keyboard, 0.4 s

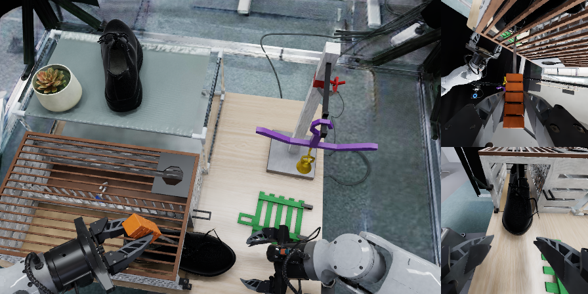R 66 852 149, -76 64 11, 15 0 99, 78. L -143 659 172, 82 26 51, -56 17 81, 29. Camera 928, 0 89 46, 100 0 0

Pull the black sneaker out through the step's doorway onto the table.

R> a31 f22 w11 L> d1 r1 x29
